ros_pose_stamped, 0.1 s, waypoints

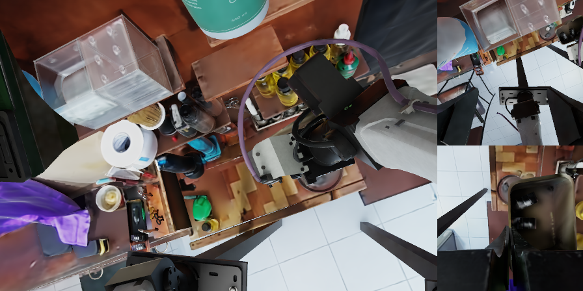R 213 24 459, -21 47 -86, 91 41 -1, 1. L 196 278 827, 47 0 -88, -1 -100 0, 87. Camera 147 20 1070, 14 28 -95, 4 -96 -27
right_pose: {position: {x: 0.2125, y: 0.0239, z: 0.4587}, orientation: {x: -0.526, y: -0.808, z: -0.142, w: 0.224}}
right_gripper: {position: 0.0014}
left_pose: {position: {x: 0.1958, y: 0.2779, z: 0.8267}, orientation: {x: -0.970, y: 0.004, z: -0.243, w: 0.001}}
left_gripper: {position: 0.0870}

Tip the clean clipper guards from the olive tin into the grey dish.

right_pose: {position: {x: 0.2042, y: -0.0069, z: 0.3805}, orientation: {x: -0.519, y: -0.831, z: -0.057, w: 0.193}}
right_gripper: {position: 0.0000}
